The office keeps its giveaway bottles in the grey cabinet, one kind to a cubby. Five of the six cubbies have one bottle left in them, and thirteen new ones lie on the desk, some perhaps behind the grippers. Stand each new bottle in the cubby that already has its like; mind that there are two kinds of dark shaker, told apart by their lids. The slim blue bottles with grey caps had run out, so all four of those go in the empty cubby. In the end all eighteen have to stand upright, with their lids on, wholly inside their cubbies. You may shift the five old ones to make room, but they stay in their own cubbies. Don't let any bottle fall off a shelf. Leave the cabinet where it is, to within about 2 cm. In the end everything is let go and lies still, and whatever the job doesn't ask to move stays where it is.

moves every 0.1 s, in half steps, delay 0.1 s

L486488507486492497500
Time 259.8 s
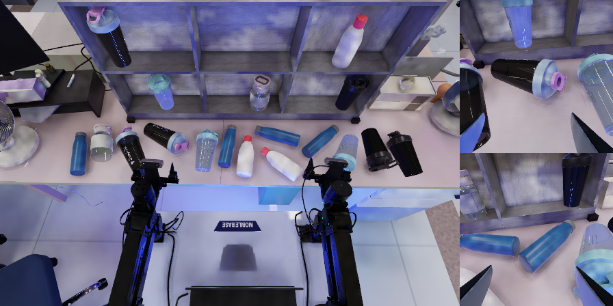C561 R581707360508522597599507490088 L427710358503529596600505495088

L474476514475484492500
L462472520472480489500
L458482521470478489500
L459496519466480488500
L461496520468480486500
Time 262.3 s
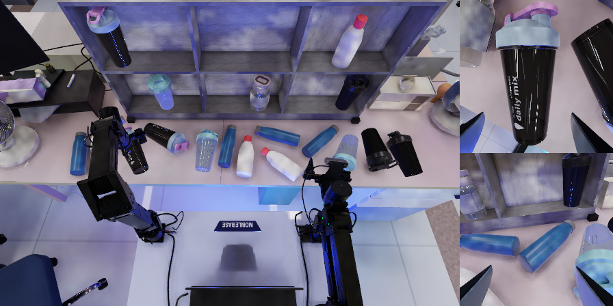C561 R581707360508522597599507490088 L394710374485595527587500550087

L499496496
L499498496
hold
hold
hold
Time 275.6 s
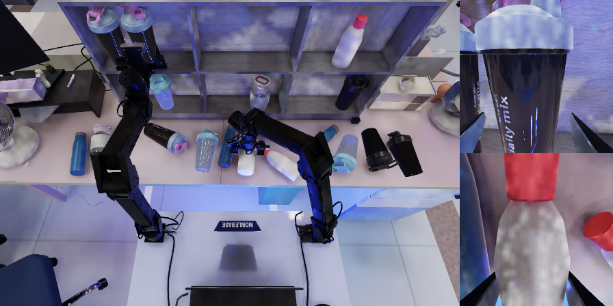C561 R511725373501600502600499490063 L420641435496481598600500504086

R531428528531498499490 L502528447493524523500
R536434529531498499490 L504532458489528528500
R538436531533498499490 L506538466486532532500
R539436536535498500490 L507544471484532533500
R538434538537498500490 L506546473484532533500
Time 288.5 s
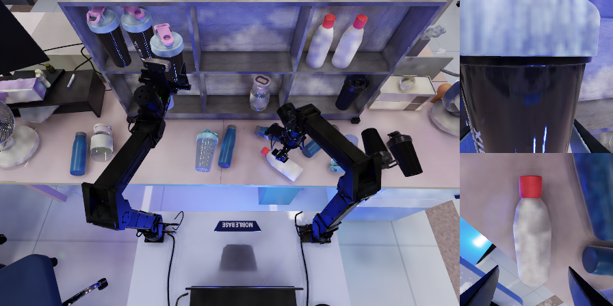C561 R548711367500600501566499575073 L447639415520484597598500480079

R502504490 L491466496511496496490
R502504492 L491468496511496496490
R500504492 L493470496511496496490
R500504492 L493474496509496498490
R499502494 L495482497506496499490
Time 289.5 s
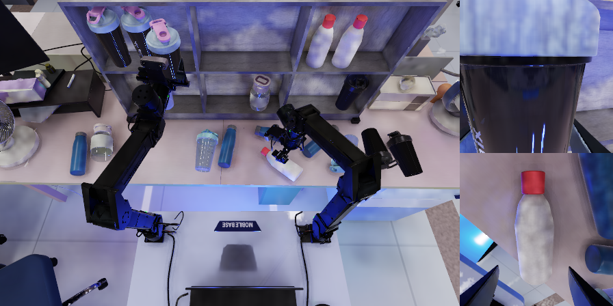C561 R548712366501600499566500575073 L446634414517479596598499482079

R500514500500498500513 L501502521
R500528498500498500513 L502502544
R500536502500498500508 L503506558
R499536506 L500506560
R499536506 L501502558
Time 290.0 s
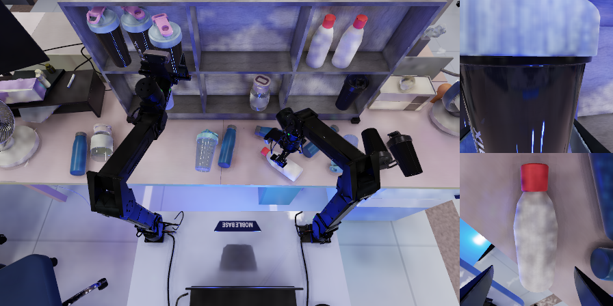C561 R548717365501600498566501575085 L446635422517479596599500483079

R499536506504498501500 L501498558
R499536506 L501500558
R499534506 L502502554
R499522506 L502506537
R499520506 L501510531
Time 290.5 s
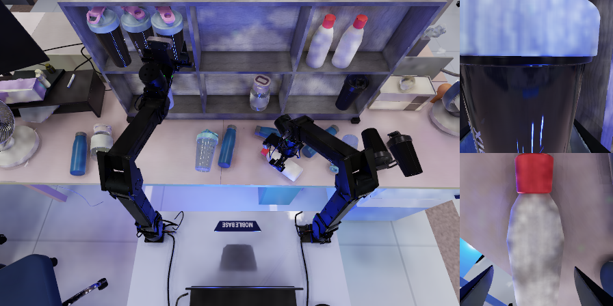C561 R548726364501600498565501576085 L447634435517478596599500483079

R499520506 L501508529
R499522506 L499510529
R499514506 L500510518
R501512504 L501512515
R501512504 L501512513
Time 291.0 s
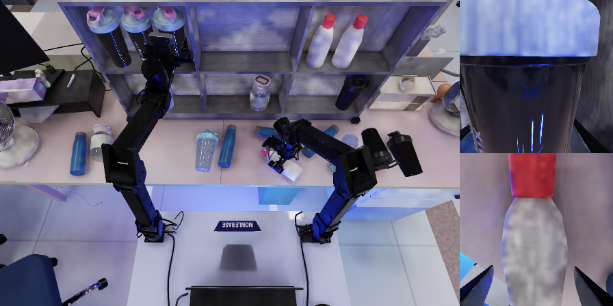C561 R548730365501600499565500576085 L447635441517478596599500483079

R501514504 L501514515
R501514504 L501512515
R501512504 L499508514
R501510504 L500506510
R501506504 L499504506
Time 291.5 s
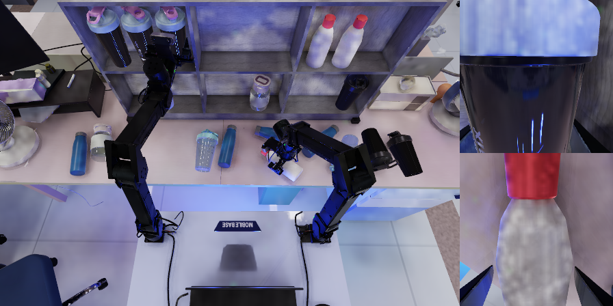C561 R548733365501600499565500576085 L447638444517479596599500483079

R501502504
R501500504
hold
hold
hold
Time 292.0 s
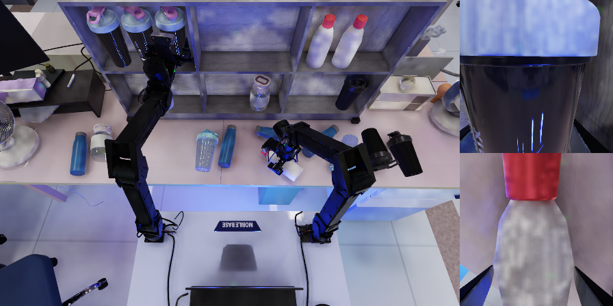C561 R548733365501600499565500576085 L447638444517479596598500482079

hold
hold
hold
R500500500500498500460 L500500500500500498514
R500500500500498500460 L500500500500500498509
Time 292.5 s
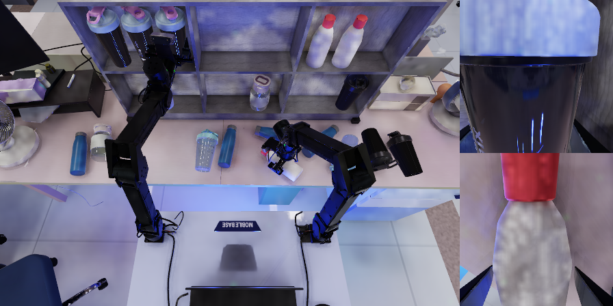C561 R548733365501600499565500576079 L447638445517479596598500482079

R500500500500500500460 L500500500500500500508
R500500500500500500460 L501510502
R500500500500500500460 L501514502
R500500500500500500460 L501512502
L500508502
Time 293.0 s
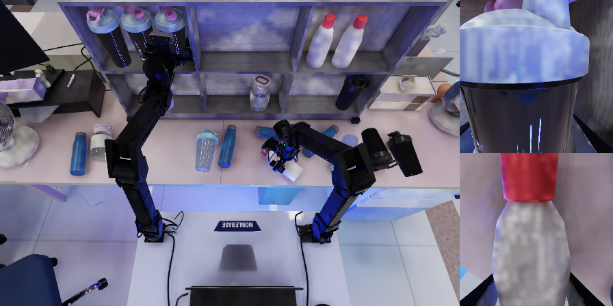C561 R548733365501600499565500576063 L447637444517478596598499482086

R500478500 L497512485
R500458500 L495514468
R506436508505504503490 L492508455
R513424513515506506490 L491498453
R524424520522510509490 L491500451502500500500
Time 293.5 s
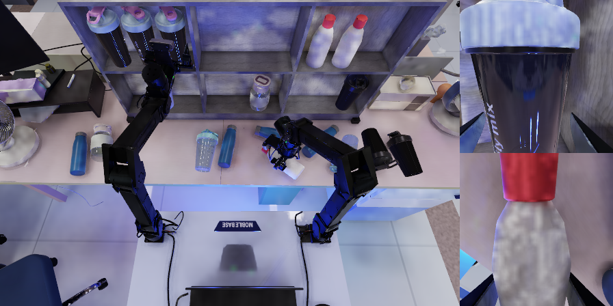C561 R549727366500600501565500576063 L446641439517480596598499482086

R533428524526512510490 L491506451498500500500
R538430531530512511490 L497518452489500502500
R539434534532512514490 L501530451481500504500
R538436538532512514490 L509544455470498505500
R538438538532512514490 L512550458466498504500
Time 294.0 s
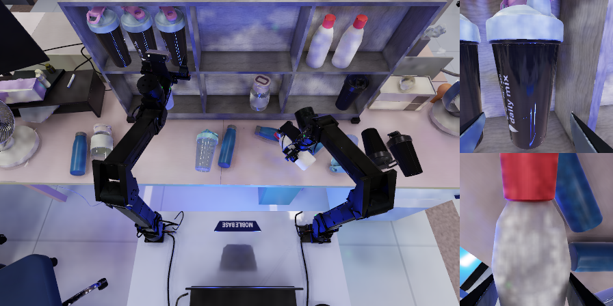C561 R558712371493598521574491567063 L445644427518488598598499482086

R540436540534512514490 L511556462464498506500
R541432543536512514490 L511560463464498506500
R539434544538510513490 L513560464464496506500
R539434544538510513490 L513560462464496506500
R541430546538510513490 L513560462464496506500
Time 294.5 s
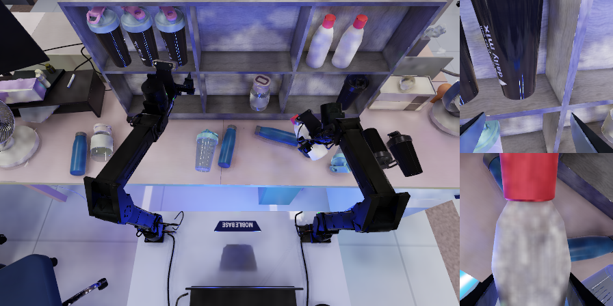C561 R569700378489590542582484555063 L449655418518515597598498482086

R541430546538510515490 L513558462464496506500
R542426547540510513490 L513554462464496506500
R542420551542510514490 L513550462466496504500
R542416551542510512490 L511552462466496504500
R542416551542510512490 L511552462466496504500
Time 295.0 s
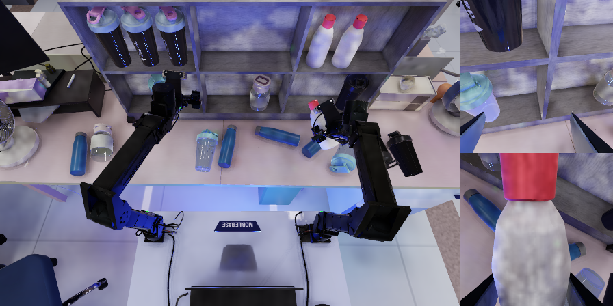C561 R580689386486577562589482542063 L453667409515542589599498484086

R542414549542510512490 L513552462466496506500
R542410549544510512490 L513554462466496506500
R542408547544510512490 L513558462464496506500
R542408547544510512490 L513556460464496506500
R542408547544510512490 L511554460466496506500
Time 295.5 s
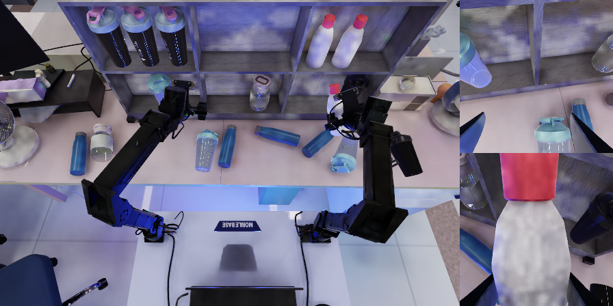C561 R591677394488560579595483527063 L457679400513565575599498485086

R543408545543510510490 L511556460466496506500
R543406545545510510490 L511556462465496508500
R545404543545510509490 L511556460465496508500
R546402541545510509490 L511554460465496508500
R544400539543512508490 L511554460466496506500
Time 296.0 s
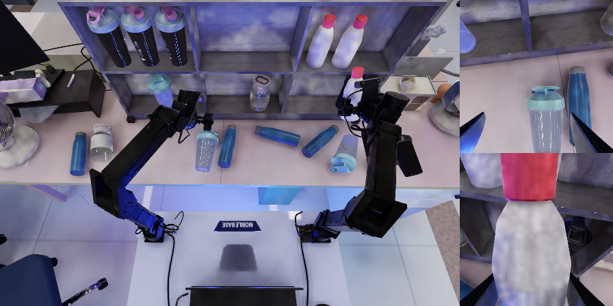C561 R603666403493539592599488512063 L461690391509583556599498487086

R544398539543512508490 L512552458466498506500
R545398537544510506490 L512554456464498506500
R528418523534506502490 L507534471476498505500
R523422518531506501490 L506530475481498504500
R523422518531506501490 L508528475483498504500
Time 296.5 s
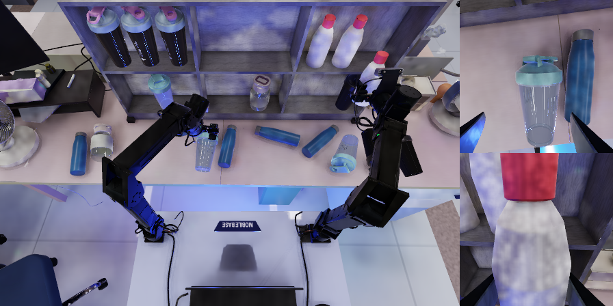C561 R613655411500520598600496501063 L464700383505593535599499488086

R528420521531506499490 L508534473480498506500
R520432511526506496490 L505522481487498503500
R515434508522504495490 L502516484491498502500
R513436507521502497490 L502516484491500502500
R515436508521502497490 L500520482491500504500
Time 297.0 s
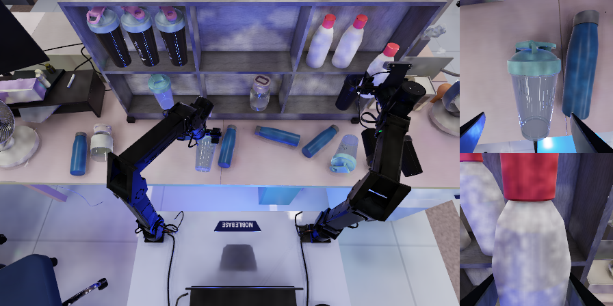C561 R617650415503512599600499497063 L466705380504596527599499489086

R511440505520502494490 L500522484491500504500
R507440504518502494490 L499520485491498504500
R507440504518502494490 L499518485491498504500
R507442504520502494490 L500516484493500504500
R510444502518502494490 L499516485493500504500
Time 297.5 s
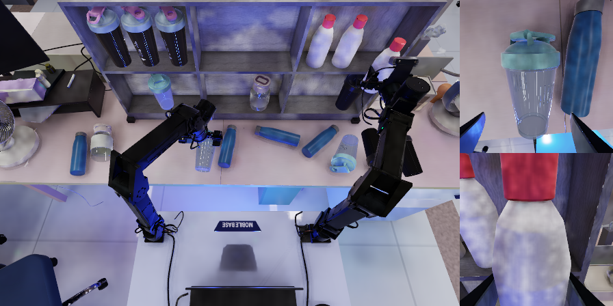C561 R620646417505508600600501495063 L467708378504597523599499489086

R506448499518502494490 L496514489493500503500
R503450497516502493490 L496510491
R499452496516502493490 L496508493
R497454497514500493490 L494506492
R499454496514500493490 L494506492
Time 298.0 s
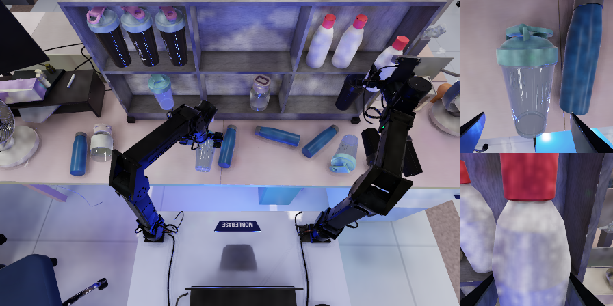C561 R621645417505507600600502495063 L468709377504598521599498489086

R499454496514502493490 L494506492
R499462498512502493490 L495504497
R499476496507500496490 L497502497
R499486496 L498502500
R497492497
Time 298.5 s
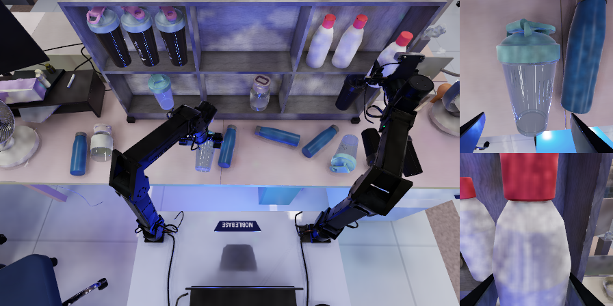C561 R621641417506501600600499494063 L467709376503598520599499489086

R498496500
hold
hold
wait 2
R501500523 L499516504502498500500
R499500547 L501534506
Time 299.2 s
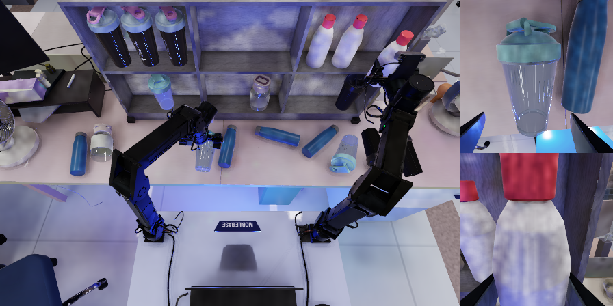C561 R621639417505500600600499495063 L467710376503598519599499489086

R502506562 L502544511502496500500
R503514564 L503542515
R506512563 L503540515
R505510559 L503538513
R505510540 L504526511
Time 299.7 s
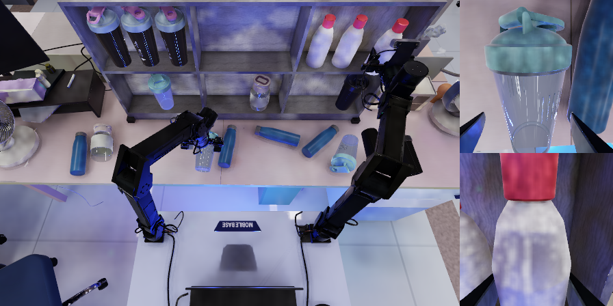C561 R621638431505499600600498495063 L467720377502598519600500491086

R504514534498504501490 L504522511
R505512532 L502524511
R503512531 L502526509
R503512521 L503516507
R504514517 L503512507
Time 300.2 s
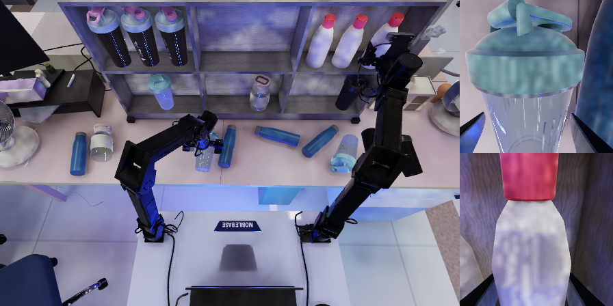C561 R621639439505499600600499495063 L467726379502598519600500491086

R505516515 L503514505
R502520517 L501516504
R500518516 L503516505
R502514517 L503514507
R503510513 L503514507
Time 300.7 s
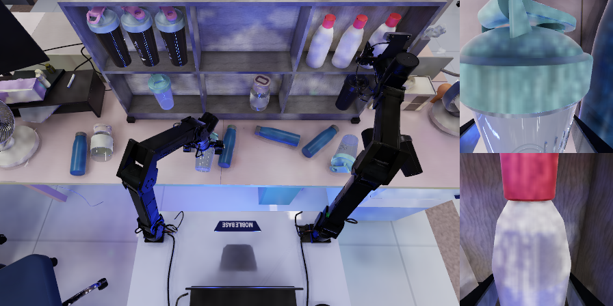C561 R621642442506500600600499494063 L467729379502598520600500491086

R502508509 L501508504
R503506505
R501506504
R501506502
R501506502
R501506502
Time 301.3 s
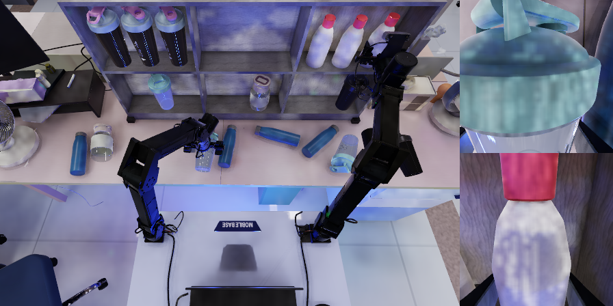C561 R621642443506500600600499494063 L467730380502598520600500491086

R501506502
R501506502
R502504500
R502506500
R502506500
R502504500
R502504500
R500504500
R500504500
R502504500
hold
hold
R500504500
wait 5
R500502500500500502514 L500498500500500500460
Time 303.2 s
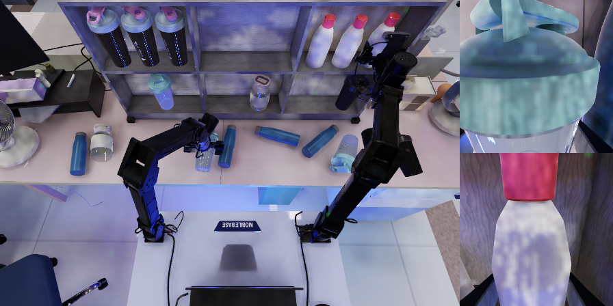C561 R621642443506499600600498494063 L468730380502598520600500491086

R500504500500500502511 L500498500500500500460
R500502500500500502510 L500500500500500500460
L500500500500500500460
L500500500500500500460
hold
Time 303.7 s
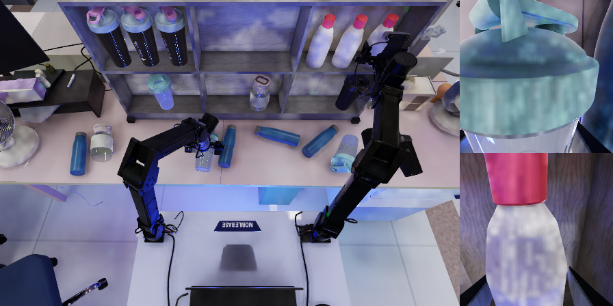C561 R622642443507499600600499493073 L468730380502598520600500491080

R496504481 L500482498
R495506460 L499464498
R494498447 L491448502506498499490
R497488444 L484442509515498499490
R491502442493500503500 L465450518527496500490
R487520443484504507500 L450460527534496502490
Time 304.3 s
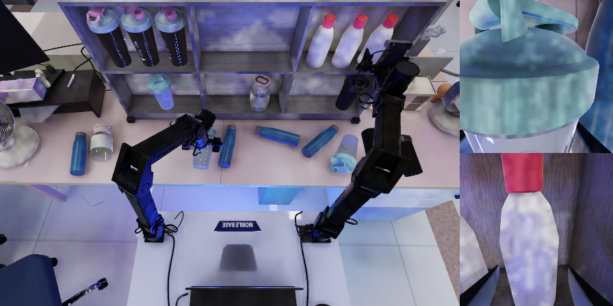C561 R621643433507501600600500493073 L465722380503597525600499491080

R483538451473510512500 L442470536538496503490
R484552461465514517500 L443472542541496501490
R483564467462516520500 L443474542543496500490
R483568469461516520500 L444474545543496500490
R480568471461516520500 L444472546543496502490
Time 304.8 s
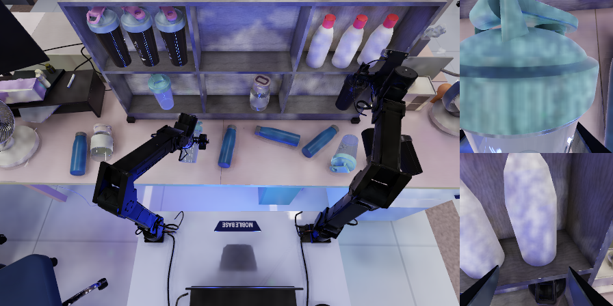C561 R617652423515523596598508483073 L451717385501587550600502495080

R480566473461516520500 L444470546543496502490
R480562473462516520500 L444470545541498499490
R480562471464516520500 L444468545541498499490
R480566473462516520500 L446466545543498500490
R480570473461516520500 L448466545543498500490
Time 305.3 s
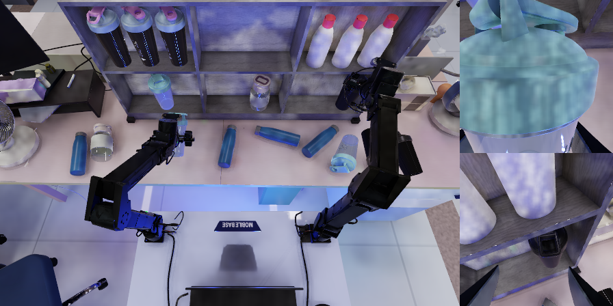C561 R612666416520552583594515468073 L437714392497570571600504500080

R478570472461516520500 L446464545543500500490
R478568470461518520500 L446462545545500500490
R478568470461518520500 L446462545545500500490
R478568470461516520500 L449464543545500500490
R476568470461516520500 L449462542543500500490
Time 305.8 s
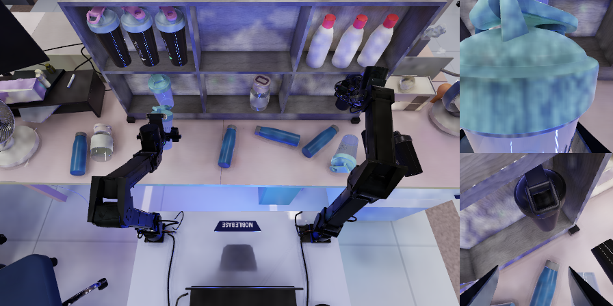C561 R607680410520576561586516452073 L422711400494548587600503504080

R477568468461516520500 L450460540543500500490
R475566467461516520500 L450458538543500500490
R477566466461518520500 L451460536543500502490
R475566465461518520500 L449458533543500502490
R475566465461516520500 L449458533545500502490
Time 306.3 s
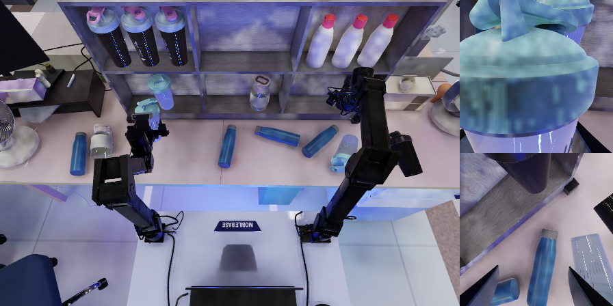C561 R602695404513593534577512437073 L409708407492525597600501508080

R473562467463514518500 L451458532543502502490
R474554469467512517500 L459456527538502503490
R478542472472510514500 L468456521532502503490
R486524480484506509500 L485466513522502501490
R488520483486504505500 L489472512518502502490
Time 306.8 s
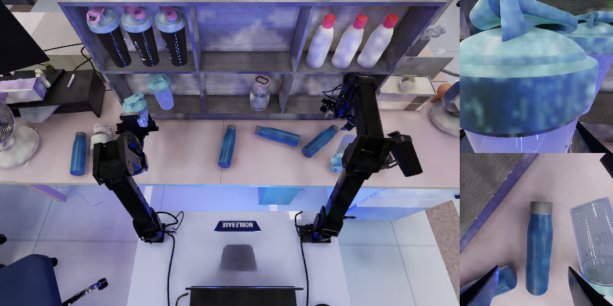C561 R598706399505599511569505428073 L398705412490504599599500510080

R487522485488504506500 L487474511516502502490
R486526482486504507500 L483476510516502502490
R488524483488504507500 L488476509514502501490
R490520483488502506500 L490478508512502501490
R490520483488502506500 L492478508512502501490
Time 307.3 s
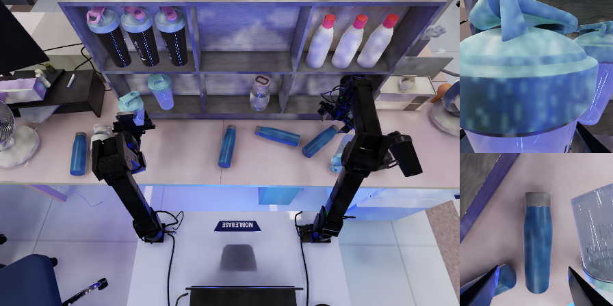C561 R596710397502600506567503426073 L394703414489498599599499511080

R490520483488502506500 L490480506514502503490
R488520483488502506500 L492480506514502503490
R489514487491500504500 L497478503512502503490
R493508488493500503500 L500478502510502502490
R494506488493500503500 L501482502508502502490
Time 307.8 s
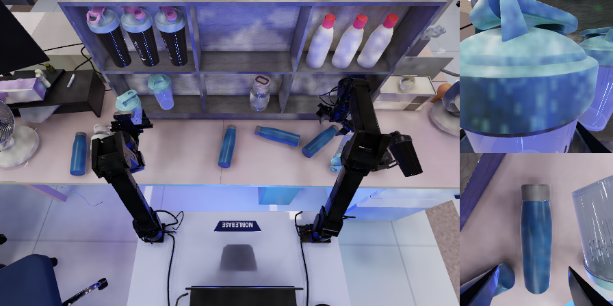C561 R595713396501600502566501425073 L392703415489495599599499511080

R494506488493500503500 L501482502508502502490
R496504491 L502482500508502502490
R496504491 L504484501508502502490
R496502493 L502486500506502501490
R497500495 L502492500
L500498500
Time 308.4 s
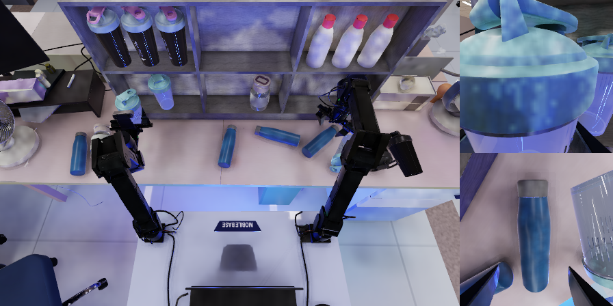C561 R595713395500600500565500424073 L392701416490492599599500510080

hold
hold
hold
hold
R498514500 L501498523500496500490
R496528501500498500500 L504496546500494500490
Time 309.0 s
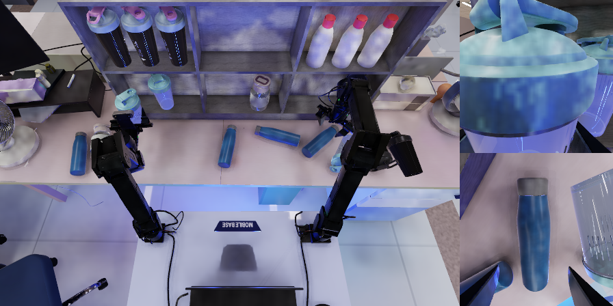C561 R595714395500600499566499424073 L392700416490491599600500510080

R497536503 L503500556498494500490
R499534506 L501508558496494499490
R499536506 L497508557496496499490
R501536506 L497506557
R501536506 L499506557
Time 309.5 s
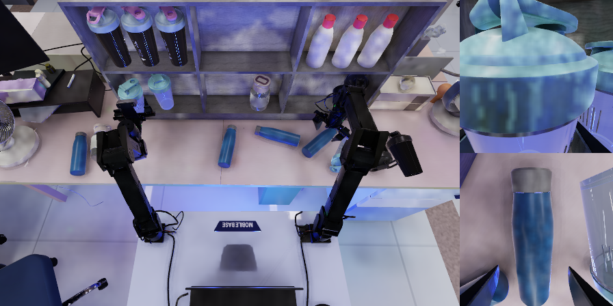C561 R594722394499600498566499425073 L393699429488490599599499512080

R501534506 L500506553
R501524504 L500508535
R501522504 L499508529
R501524504 L498508528
R501526504 L499508529
